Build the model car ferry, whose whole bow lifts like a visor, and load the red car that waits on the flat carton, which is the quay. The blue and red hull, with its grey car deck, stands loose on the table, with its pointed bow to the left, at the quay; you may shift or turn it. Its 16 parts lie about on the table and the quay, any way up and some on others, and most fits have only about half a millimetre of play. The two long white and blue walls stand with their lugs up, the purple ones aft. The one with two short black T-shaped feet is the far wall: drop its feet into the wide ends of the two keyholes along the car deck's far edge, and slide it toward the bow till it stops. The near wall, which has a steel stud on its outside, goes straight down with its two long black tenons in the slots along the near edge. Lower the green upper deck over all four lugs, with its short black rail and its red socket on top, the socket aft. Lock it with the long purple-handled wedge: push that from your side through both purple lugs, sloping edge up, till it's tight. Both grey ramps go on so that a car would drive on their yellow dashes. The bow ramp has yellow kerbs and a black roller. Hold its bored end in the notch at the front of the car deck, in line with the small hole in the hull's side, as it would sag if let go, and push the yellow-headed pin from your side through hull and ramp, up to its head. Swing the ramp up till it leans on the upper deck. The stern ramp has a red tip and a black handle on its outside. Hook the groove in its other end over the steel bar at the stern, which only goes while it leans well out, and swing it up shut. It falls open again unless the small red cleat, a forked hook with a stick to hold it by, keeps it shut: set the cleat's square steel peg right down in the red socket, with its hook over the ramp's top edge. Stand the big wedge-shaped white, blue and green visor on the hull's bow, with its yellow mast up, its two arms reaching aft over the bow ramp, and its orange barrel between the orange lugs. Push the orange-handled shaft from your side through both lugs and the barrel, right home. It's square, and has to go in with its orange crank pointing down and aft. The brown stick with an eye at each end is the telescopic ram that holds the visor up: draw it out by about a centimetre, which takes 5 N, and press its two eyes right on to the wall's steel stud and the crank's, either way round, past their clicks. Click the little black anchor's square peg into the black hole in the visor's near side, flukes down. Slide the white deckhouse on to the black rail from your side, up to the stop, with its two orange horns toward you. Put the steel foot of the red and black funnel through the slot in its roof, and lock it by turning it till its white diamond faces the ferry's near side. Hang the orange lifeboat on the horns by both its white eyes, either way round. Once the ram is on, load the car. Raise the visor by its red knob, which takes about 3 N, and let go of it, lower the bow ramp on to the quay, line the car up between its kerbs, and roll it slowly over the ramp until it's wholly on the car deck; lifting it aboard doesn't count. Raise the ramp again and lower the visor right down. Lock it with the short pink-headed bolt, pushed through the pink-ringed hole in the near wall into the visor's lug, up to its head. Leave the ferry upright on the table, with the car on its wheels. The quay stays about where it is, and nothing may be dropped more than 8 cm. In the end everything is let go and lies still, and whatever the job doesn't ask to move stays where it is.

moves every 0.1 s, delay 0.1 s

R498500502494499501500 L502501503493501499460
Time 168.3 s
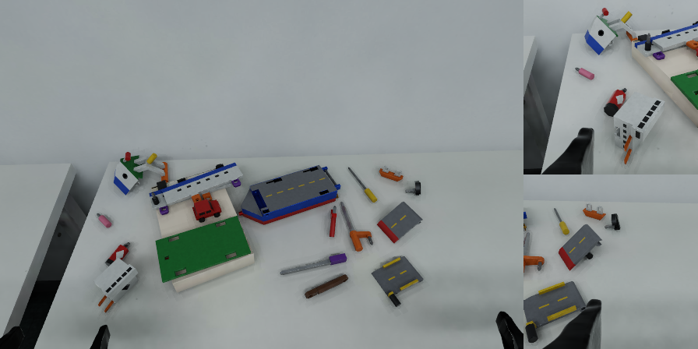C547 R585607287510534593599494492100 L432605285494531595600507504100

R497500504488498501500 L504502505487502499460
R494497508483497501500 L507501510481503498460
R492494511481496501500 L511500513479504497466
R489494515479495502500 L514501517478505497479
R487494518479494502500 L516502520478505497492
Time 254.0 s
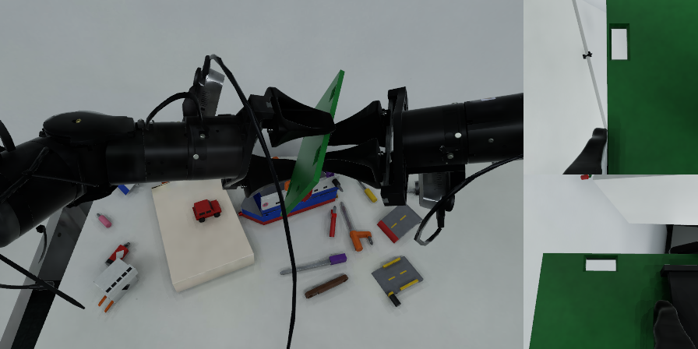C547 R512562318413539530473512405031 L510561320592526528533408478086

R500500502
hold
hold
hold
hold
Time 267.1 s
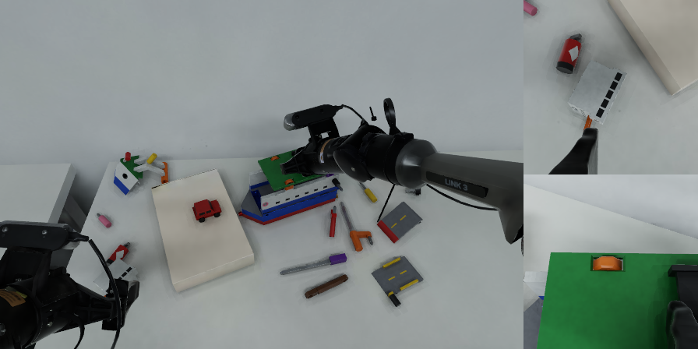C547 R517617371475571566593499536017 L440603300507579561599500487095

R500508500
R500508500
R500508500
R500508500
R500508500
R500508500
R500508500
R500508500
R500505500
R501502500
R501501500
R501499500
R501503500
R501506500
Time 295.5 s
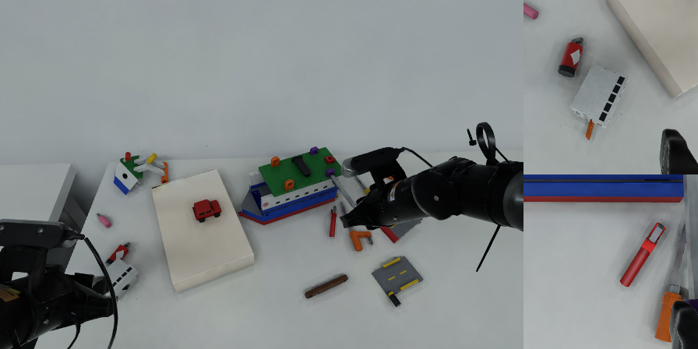C547 R541623340483587546593500536013 L439603301508578561599500487015

R499499505
R500499504
R500500503
R501500502
hold
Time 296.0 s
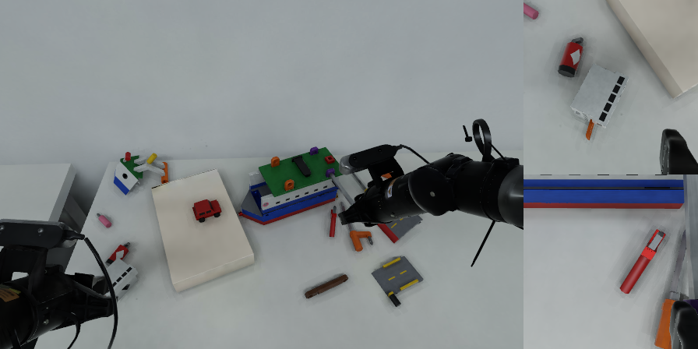C547 R540623341483587546593500536013 L439603301508578561599500487015

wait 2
R501500500
R501500500
R500500502
R499500505
R498500508
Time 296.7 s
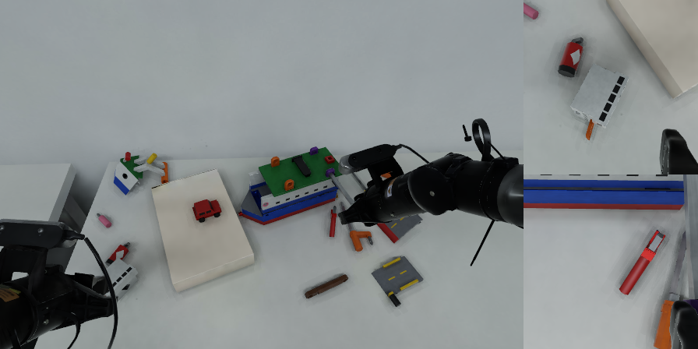C547 R540623341483587546593499536013 L439603301508578561599500487015

R498500507
R498499507
R498500507
R498500508
R499500506
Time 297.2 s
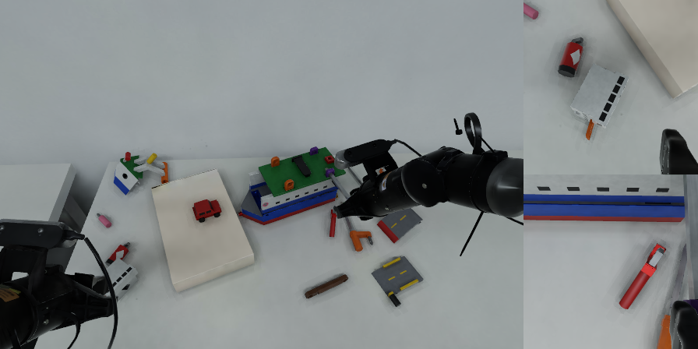C547 R539623345482587546593499537013 L439603301508578561599500487015

R499500506
R498500507
R498500508
R499500506
R499500506
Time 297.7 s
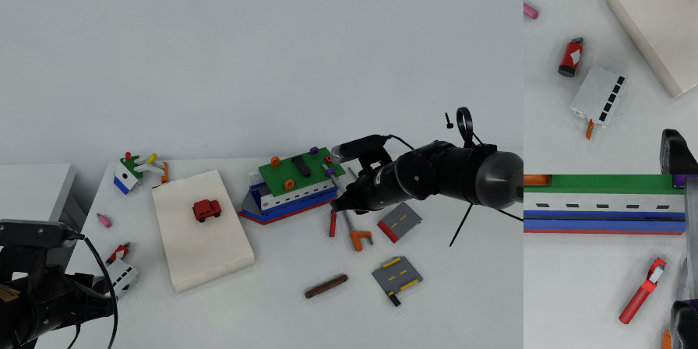C547 R538623347482587546593499537013 L439603301508578561599500487015

R498500507
R498500508
R499500506
R499500506
R499500507
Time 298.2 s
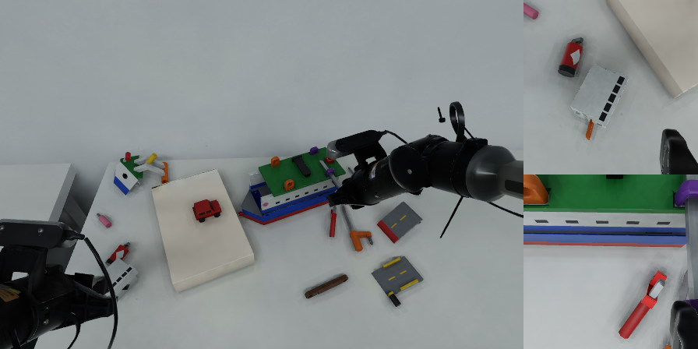C547 R537623350482587546593499537013 L439603301508578561599500487015

R498500508
R499500506
R499500506
R498500507
R498500508
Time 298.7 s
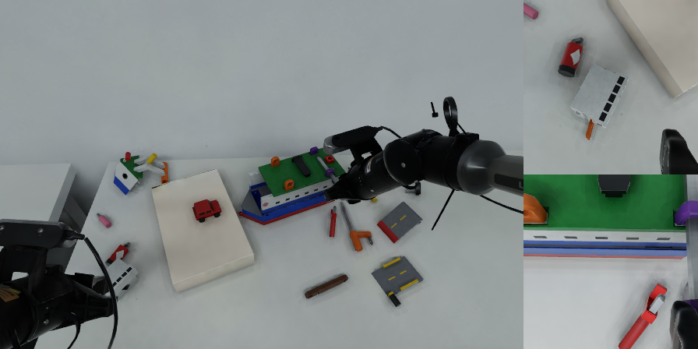C547 R536623353483587546593499537013 L439603301508578561599500487015

R499500506
R499501506
R499500506
R498500508
R499500506
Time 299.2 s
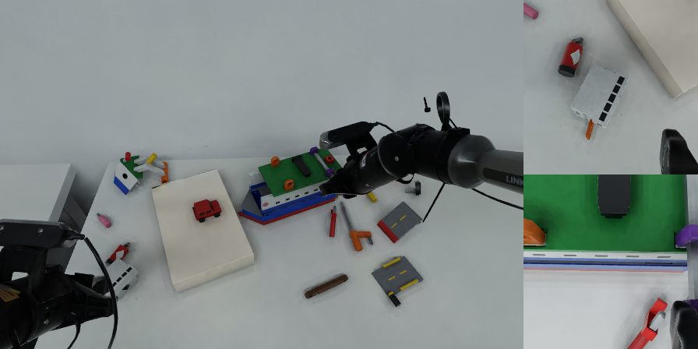C547 R535623356482587546593499537013 L439603301508578561599500487015

R499500506
R499500506
R498500508
R499501506
R499501507
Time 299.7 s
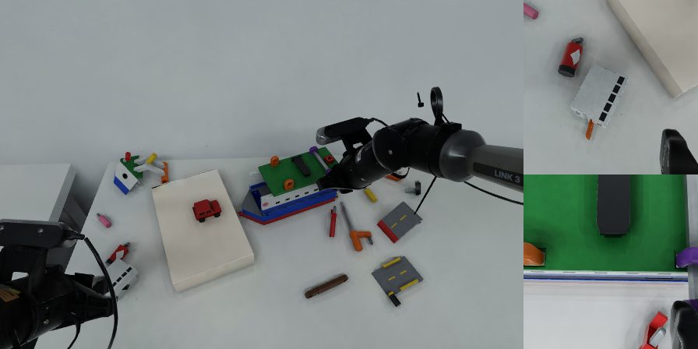C547 R533623359483587546593499537013 L439603301508578561599500487015

R498501507
R498501508
R499501506
R500501503
R500501503
